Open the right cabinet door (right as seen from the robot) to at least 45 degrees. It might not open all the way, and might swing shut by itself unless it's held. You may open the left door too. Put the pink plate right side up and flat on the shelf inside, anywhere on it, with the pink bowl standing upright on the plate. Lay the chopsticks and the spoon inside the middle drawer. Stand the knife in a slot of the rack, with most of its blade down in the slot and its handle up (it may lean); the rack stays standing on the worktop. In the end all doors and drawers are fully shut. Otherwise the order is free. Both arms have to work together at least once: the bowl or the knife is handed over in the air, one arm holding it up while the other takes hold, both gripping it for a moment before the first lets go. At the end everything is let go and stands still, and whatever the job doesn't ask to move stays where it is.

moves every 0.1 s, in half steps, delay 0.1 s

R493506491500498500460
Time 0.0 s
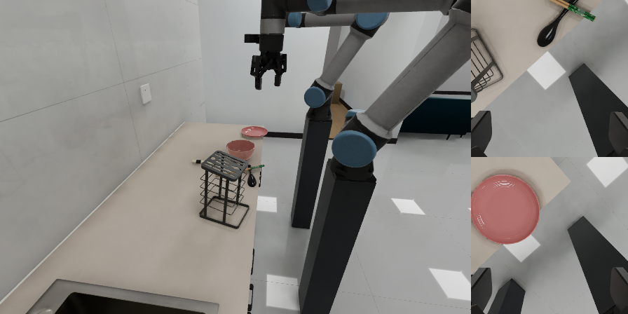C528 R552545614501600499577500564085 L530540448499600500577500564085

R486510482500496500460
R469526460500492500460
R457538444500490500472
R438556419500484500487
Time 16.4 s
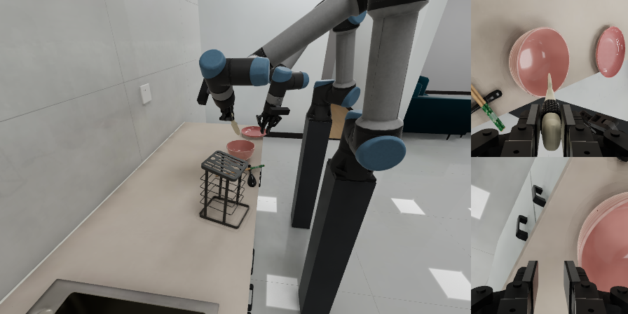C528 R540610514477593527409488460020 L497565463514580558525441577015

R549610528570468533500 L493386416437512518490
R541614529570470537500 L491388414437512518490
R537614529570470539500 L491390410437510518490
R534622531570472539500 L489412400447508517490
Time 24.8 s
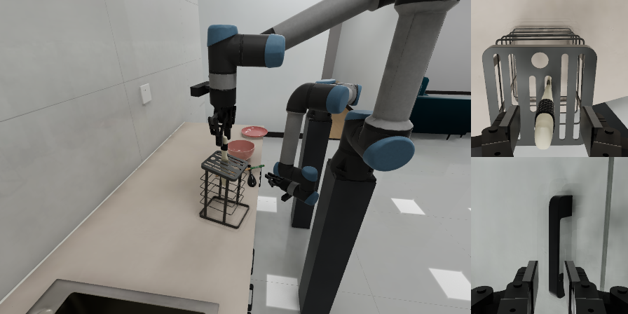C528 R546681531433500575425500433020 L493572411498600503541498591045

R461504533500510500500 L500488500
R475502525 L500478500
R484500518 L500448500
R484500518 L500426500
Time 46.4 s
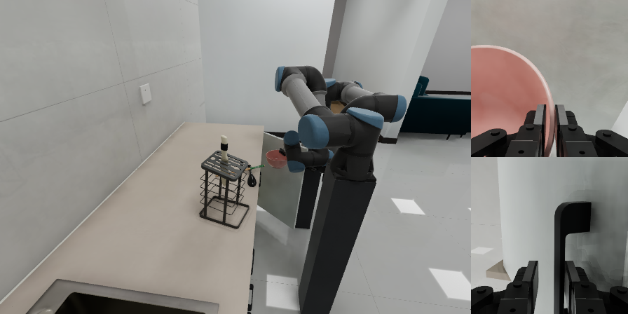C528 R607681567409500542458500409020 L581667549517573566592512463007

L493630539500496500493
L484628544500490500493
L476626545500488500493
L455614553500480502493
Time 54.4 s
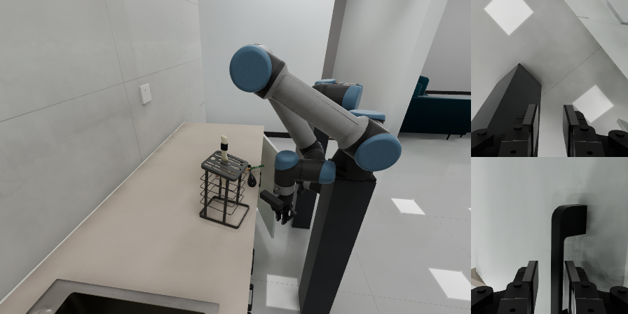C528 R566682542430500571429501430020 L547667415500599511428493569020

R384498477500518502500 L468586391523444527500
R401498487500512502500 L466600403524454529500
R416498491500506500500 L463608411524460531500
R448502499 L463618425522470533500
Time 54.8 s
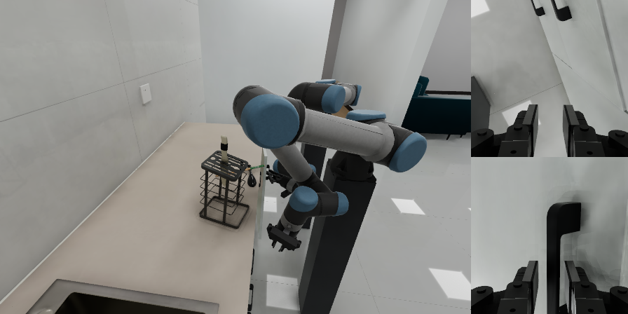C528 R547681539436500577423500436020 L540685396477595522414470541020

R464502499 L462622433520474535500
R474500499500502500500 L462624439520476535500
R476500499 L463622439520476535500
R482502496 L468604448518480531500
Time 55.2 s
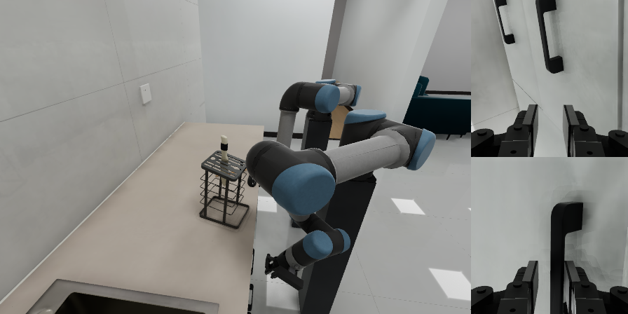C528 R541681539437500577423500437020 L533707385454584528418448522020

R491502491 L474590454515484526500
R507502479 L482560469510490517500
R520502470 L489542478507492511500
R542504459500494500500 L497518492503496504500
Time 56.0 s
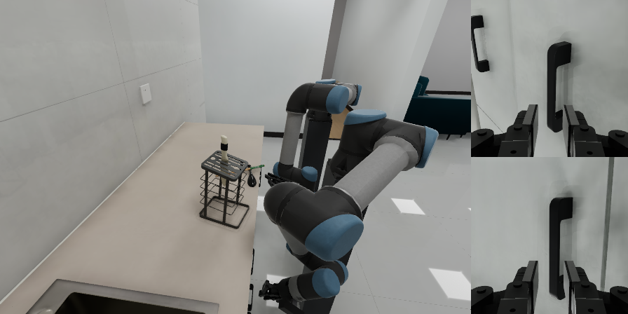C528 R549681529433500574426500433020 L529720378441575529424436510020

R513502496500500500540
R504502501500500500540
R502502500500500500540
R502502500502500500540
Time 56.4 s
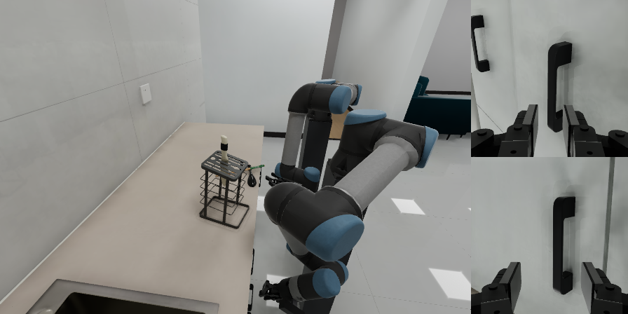C528 R550681529433500574426500433056 L529720378440575529424436510020

R502502500502500500529
R502502500500500500516
R502504502500500500505
hold
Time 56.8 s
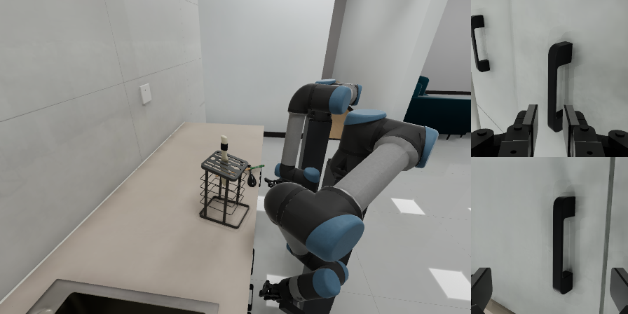C528 R550681529433500574426500433085 L529720378440575530424436510020

hold
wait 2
L494508503
L487514506
L474530515
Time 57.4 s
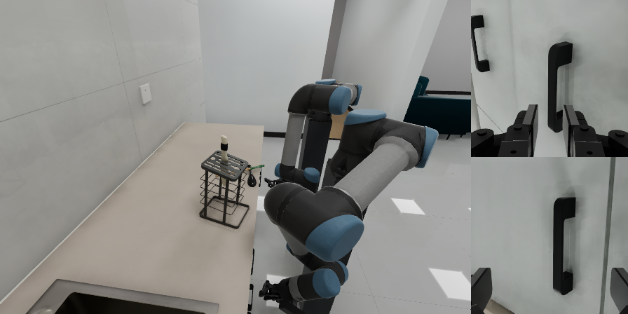C528 R550681529433500574426500433085 L528721378440575529424435510020

L465538520
L467538520
L474530517
L482522512
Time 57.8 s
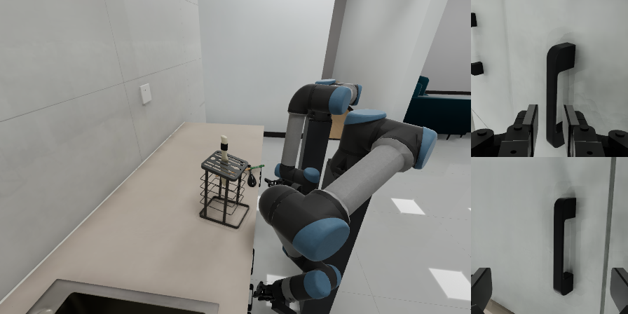C528 R550681529433500574426500433085 L523727381440575529424435510020

L483518508
L487516506
L487516506
L491514507
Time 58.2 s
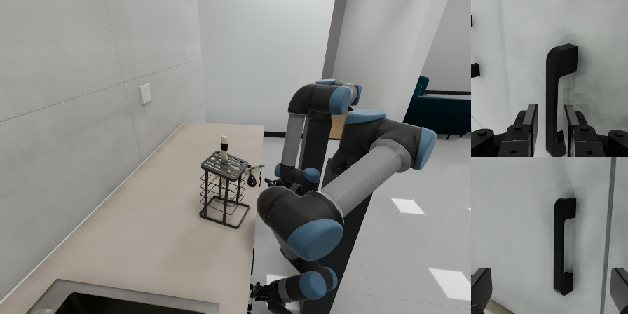C528 R550682529433500574426500433085 L521731382440575529424435510020

L493512505
L496508503
L496504501
L500502502
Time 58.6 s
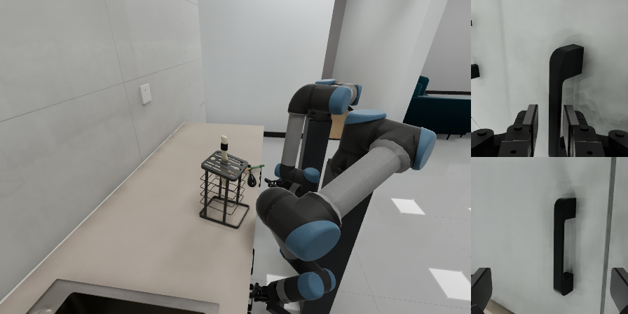C528 R550682529433500574426500433085 L520732383440575529424435510020

L504504501
L512504500
L518502498
L537502497
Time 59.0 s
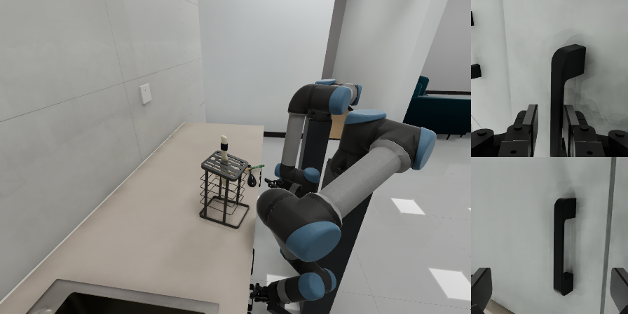C528 R550682529433500574426500433085 L522732383440575529424435510020

L549502494
L580502490
L601500487
L621500483
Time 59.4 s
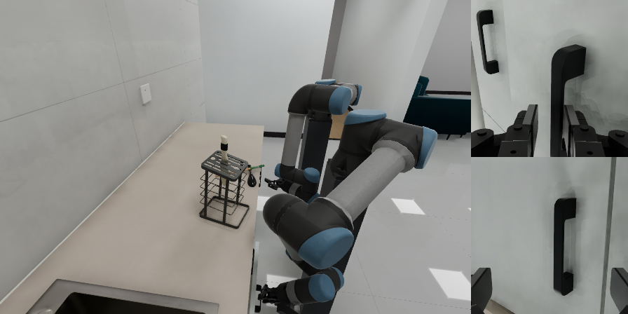C528 R550682529433500574426500433085 L534732381440574529424435510020

L625500484
L627502484
L627502486
L625500484
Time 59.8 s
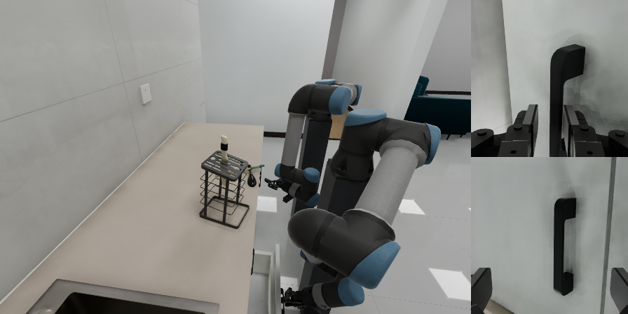C528 R550682529433500574426500433085 L559733378440575530424436510020

L623498482
L615496481
L609496480
L585496483
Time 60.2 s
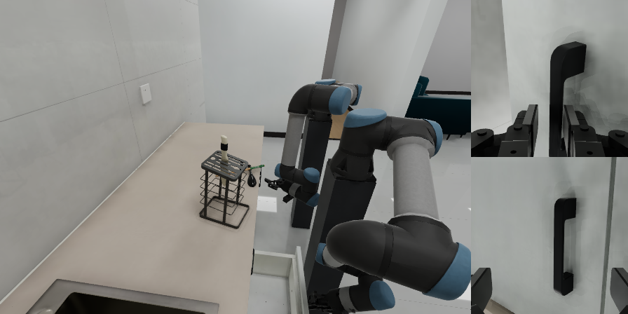C528 R550682529433500574426500433085 L578733376440575530424435510020

L564496486
L539498491
L530498490
L515498492
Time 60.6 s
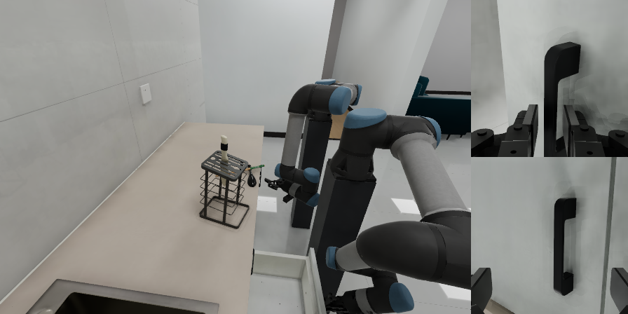C528 R550682529433500574426500433085 L587733374440574530424435510020

L505496493
L501496496
L499498494
L499498494
L499498494
L499498496
L499498496
L499498496
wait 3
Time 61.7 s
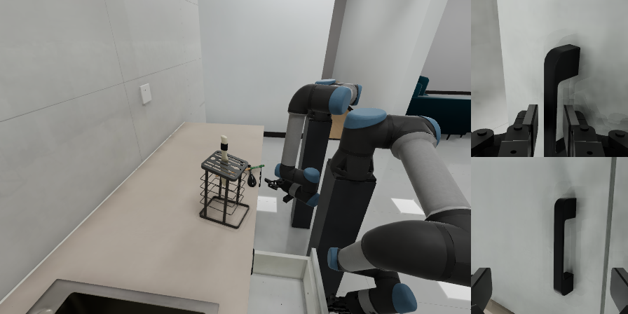C528 R550682529433500574426500433085 L588733373440575529424435510020

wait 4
L506490497
L515482494
L528462485
L537450483500502498500
L533426480509512493516
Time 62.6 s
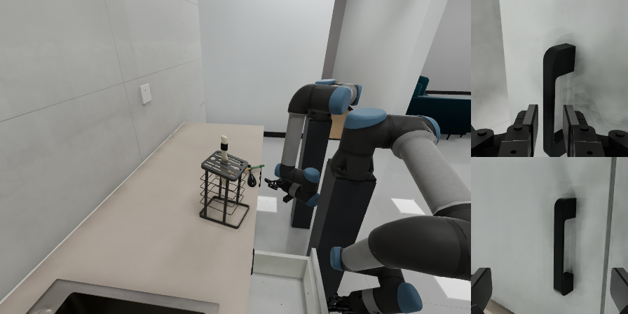C528 R550682529433500574426500433085 L592727372441575530424436510020

L524410485517522490516
L511384489526534483515
L506368497531540480500
L495360520525542477500
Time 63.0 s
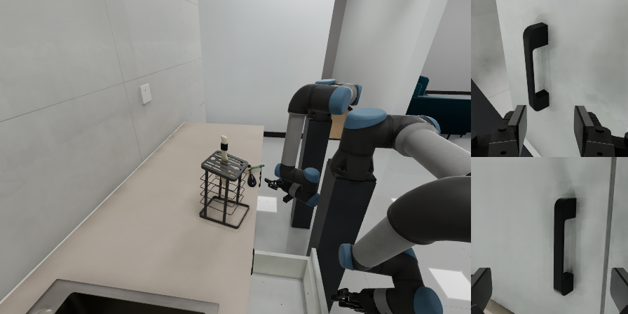C528 R550682529433500574426500433085 L595708370455574551420441515036

L487364541519538478500
L477378568507532481500
L474386579500530482500
L472392591494528483500
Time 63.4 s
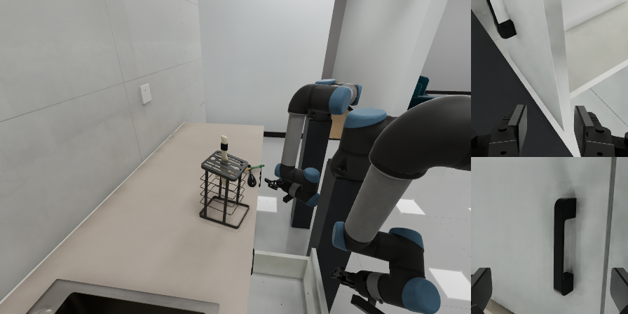C528 R550682529433500574426500433085 L592685380477574564418450528036

L470392591494528483500
L470392591494526483500
L470392589496526483500
L468392589494526483500
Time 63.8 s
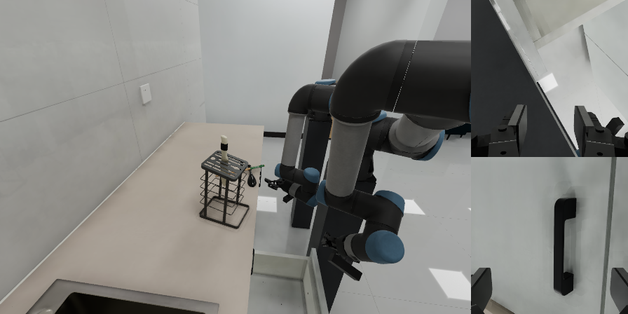C528 R550682529433500574426500433085 L587665397496577563419460544036

L466394588494528483500
L460398592494528483500
L456402593494528485500
L443408596492526487500
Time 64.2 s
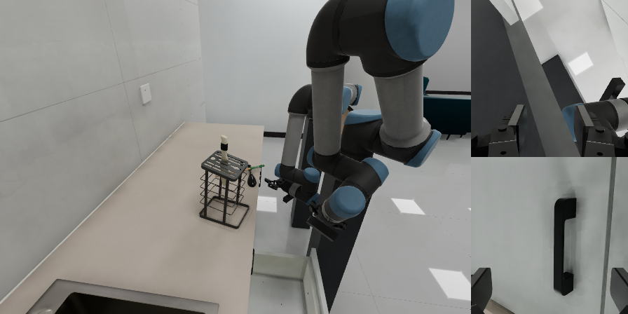C528 R550682529433500574426500433085 L580647413516579560425471559036

L437414597491528489500
L423424597491528491500
L417432596489528493500
L405446595489526495500
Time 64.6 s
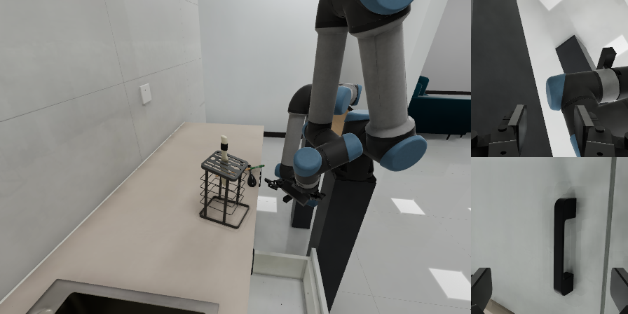C528 R550682529433500574426500433085 L568632430531581550435479573036

L397456592488526496500
L388470588488524500500
L384476586486524502500
L381488581485524504500
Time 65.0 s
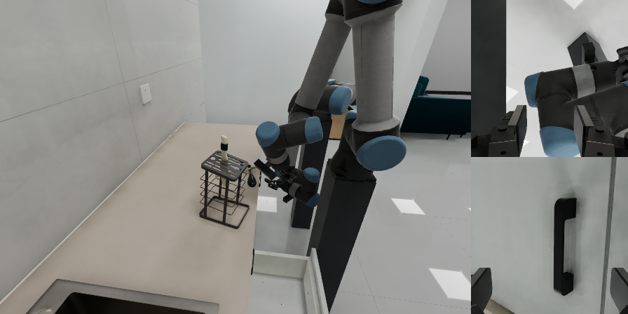C528 R550682529433500574426500433085 L549626446538584538447486583036

L377496579487524504500
L375502575487522506500
L375504575487522506500
L378504573485520506500
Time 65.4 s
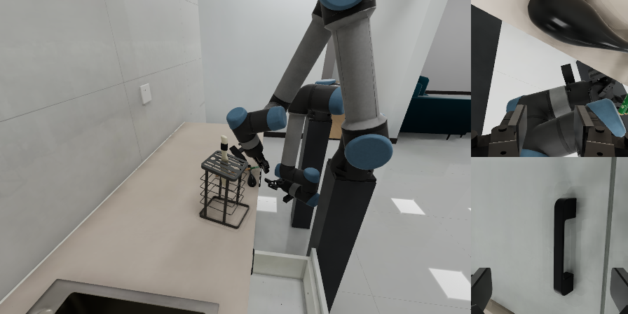C528 R550682529433500574426500433085 L527625460539588525460492591036

L377504575485522504500
L393504565487518504500
L408504555489516505500
L441506537494510503500
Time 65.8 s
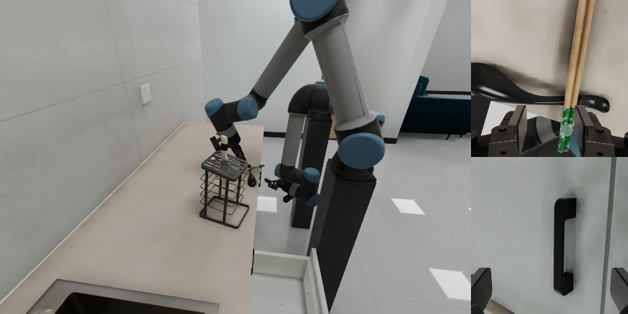C528 R550682529433500574426500433085 L507625472539591514471498596036

L458504527496508501500
L482504512
L491504505
L500504500
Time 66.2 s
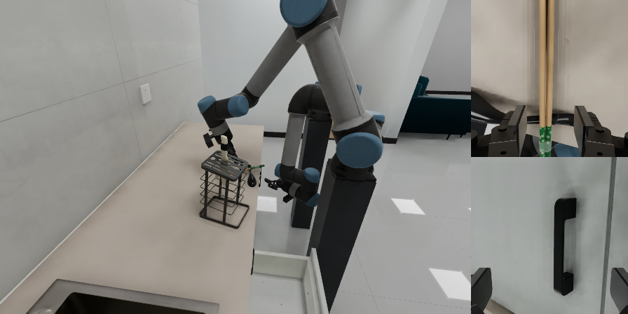C528 R550682529433500574426500433085 L502625475538592511474500596036

L500504500
L500504500
L500504500
hold
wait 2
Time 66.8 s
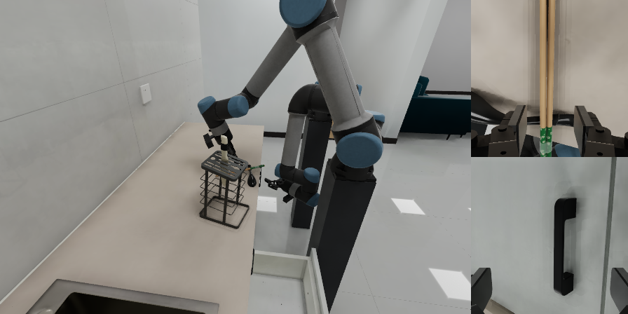C528 R550682529433500574426500433085 L502626475539592510474500597036

hold
L502510500
L506520499
L516540500500502498500
L522554499
L522550501
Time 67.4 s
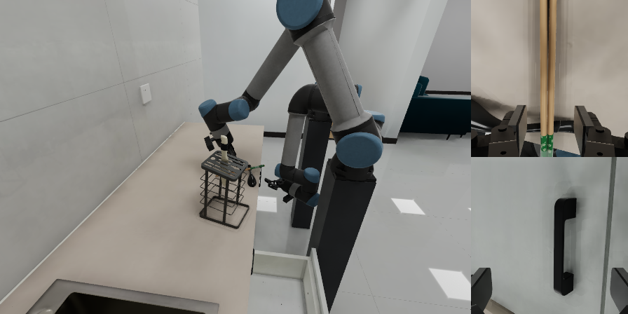C528 R550682529433500574426500433085 L504631475539591510475500597036

L518538500
L512524502
L512520502
L508514501
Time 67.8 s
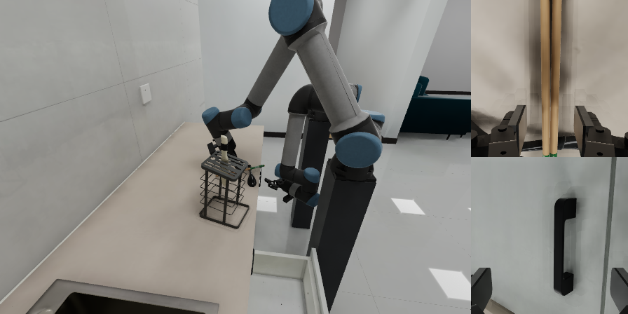C528 R550682529433500574426500433085 L506637475539591510475500597036

L508510501
L506506501500500500482
L504502501500500500482
L504502501500500500465
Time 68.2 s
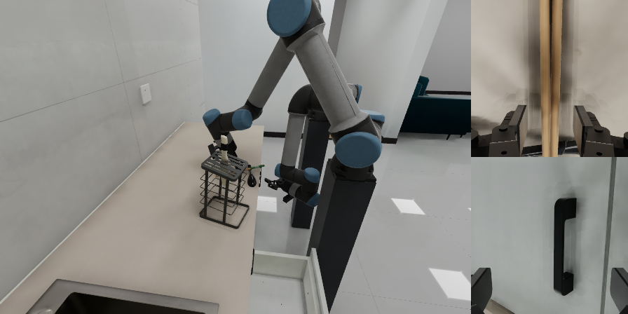C528 R550682529433500574426500433085 L506638475539592510475500597020

L502500500500500500480
L502500500500500500484
L502500500500500498487
L502500500500500498487
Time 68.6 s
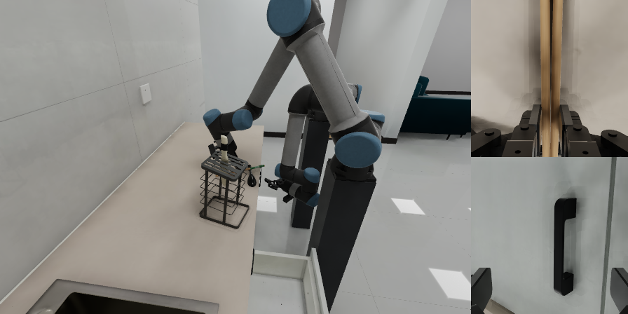C528 R550682529433500574426500433085 L506638475539592510475500597013

L502500500500500500487
hold
hold
hold
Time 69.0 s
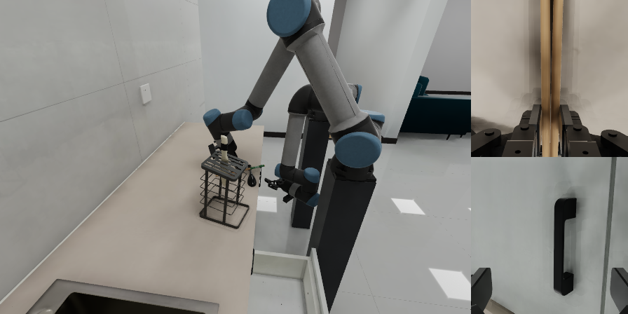C528 R550682529433500574426500433085 L506638476539592510476500597013

hold
L502486498
L502474498
L504448497
L504430497498498500490
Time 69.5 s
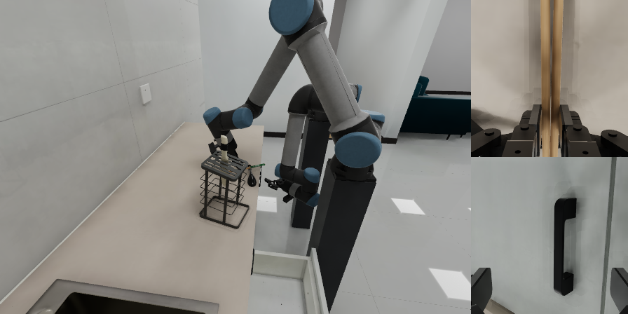C528 R550682529433500574426500433085 L507633475539591510475500597013

L524432485496492499490
L540450473496486501490
L575478451492474503490
L595492438490468503490
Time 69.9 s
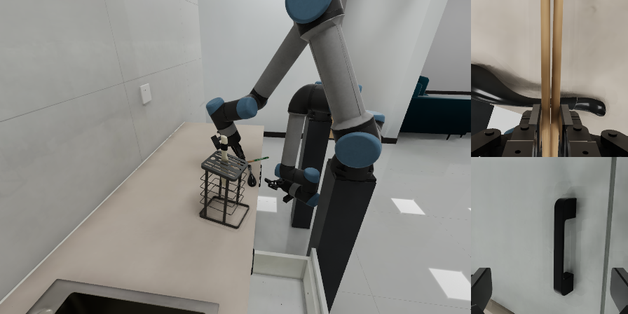C528 R550682529433500574426500433085 L514625471538592510469502595013

L615502424488460502490
L617504418487460504490
L614512410487458506490
L607522405487458506490
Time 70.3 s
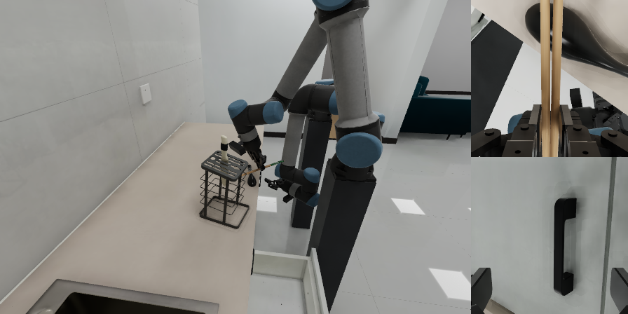C528 R550682529433500574426500433085 L535627457534593511446509584013

L590540397491458509490
L577552389491458511490
L553568384494460513490
L539578382494464513490
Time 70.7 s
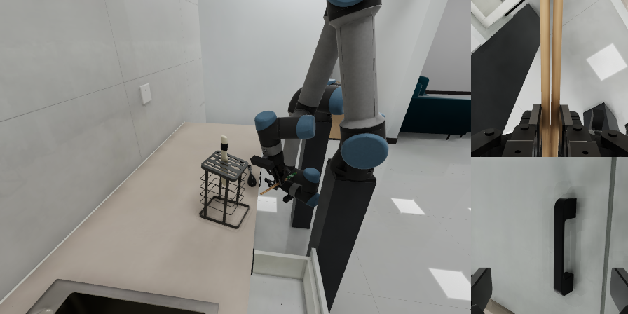C528 R550682529433500574426500433085 L550635437525596513426510567013

L523588382498468514490
L517592381498470514490
L509594382498470514490
L509596382498470514490
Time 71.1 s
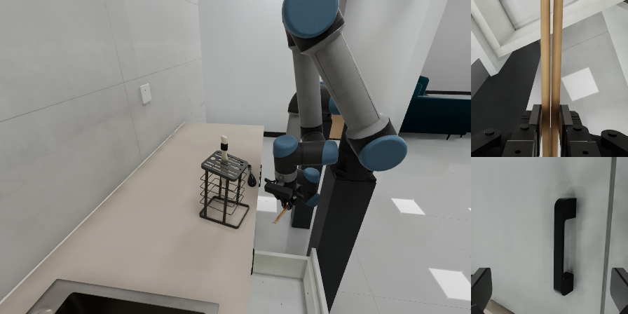C528 R550682529433500574426500433085 L553652416513598516414503551013

L507594382498470514490
L509596382498472516490
L507596386498472516490
L506600388500472514490
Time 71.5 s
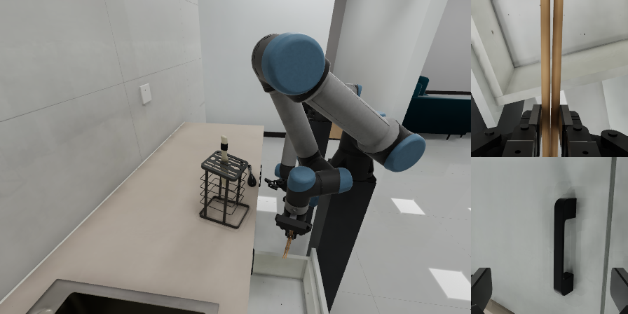C528 R550682529433500574426500433085 L554669396500599516407495535013

L494610402504474513490
L486622418508478513490
L470634448513484512490
L464636465517486510490
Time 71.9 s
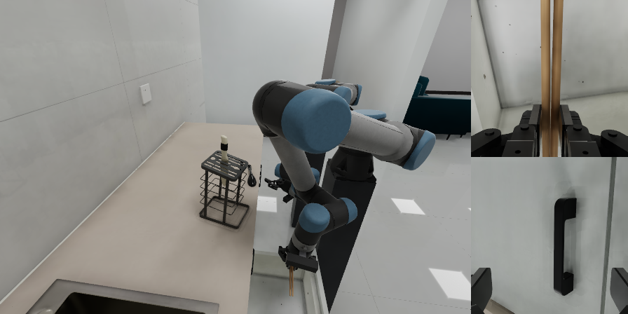C528 R550682529433500574426500433085 L552690380490598519403486521013

L453638488519492509490
L452640498521494507490
L457642507519496507490
L467644504516496504490
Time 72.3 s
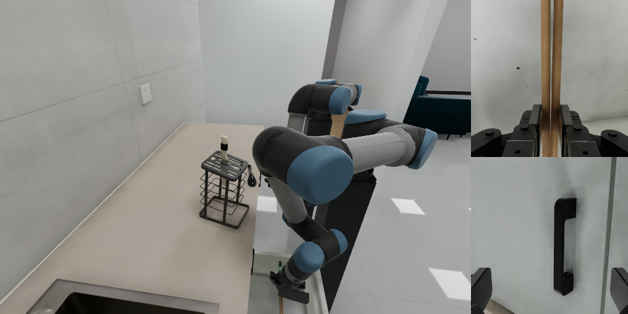C528 R550682529433500574426500433085 L543715379485594530403479515013

L486632502510498503490
L494620501
L502586500
L502562500
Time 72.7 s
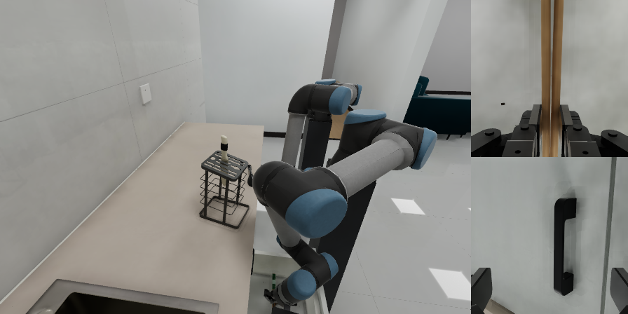C528 R550682529433500574426500433085 L540737379483593534404477514013

L502536500
L502528500
L502518500
L502514500
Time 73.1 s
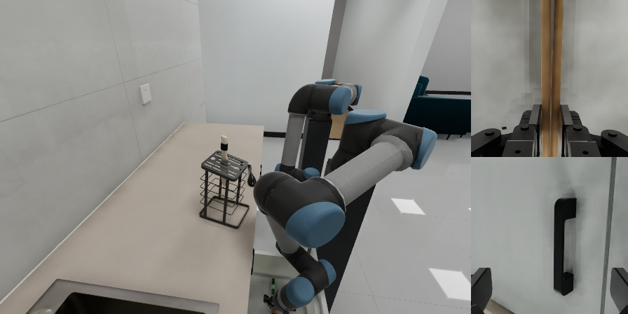C528 R550682529433500574426500433085 L540743379483593534404477514013

L502508500
L502504500
L502500500500500500514
L502498500500500500514
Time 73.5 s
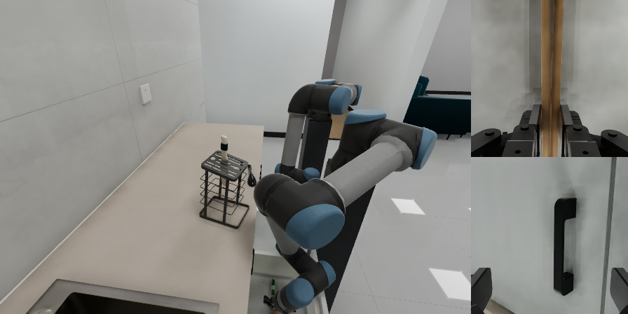C528 R550682529433500574426500433085 L540743379483593534404477514013

L502498500500500500514
L500498498500500500507
hold
hold
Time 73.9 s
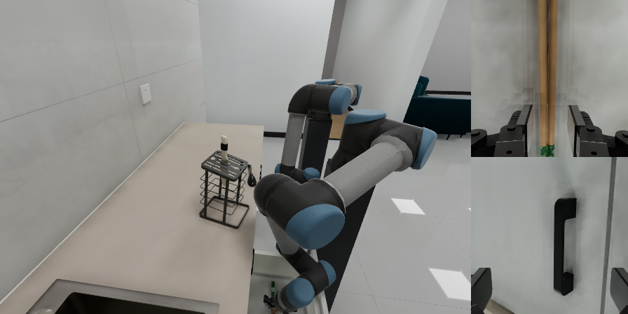C528 R550682529433500574426500433085 L541743380483593534404478514027

L498498498
L498498498
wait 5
L500486498
L502474498
L504440499
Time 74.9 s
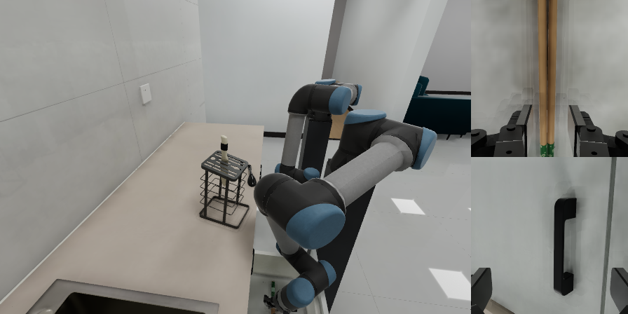C528 R550682529433500574426500433085 L541741379483593534404478514027

L506418499
L507382505498500498509
L509366511499500496509
L508356531495500491508
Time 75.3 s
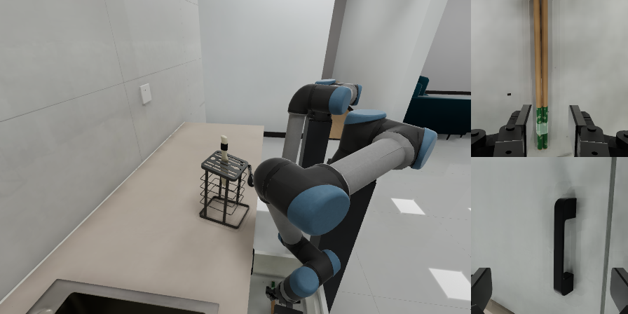C528 R550682529433500574426500433085 L543723380484593533403479514036

L504360545493500489500
L505364559490500485500
L502364561490500485500
L504364565490500483500
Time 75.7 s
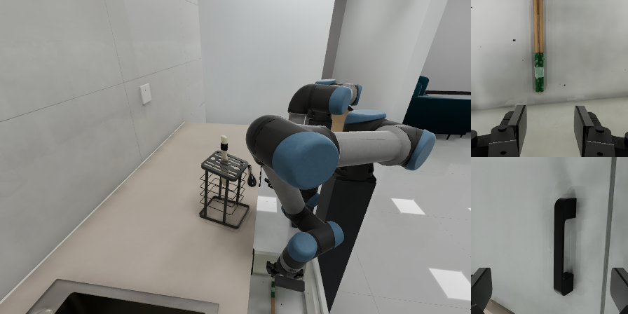C528 R550682529433500574426500433085 L544698389492596529402488514036

L503366567492500485500
L505368573492500485500
L504370575492498485500
L506374581492498485500
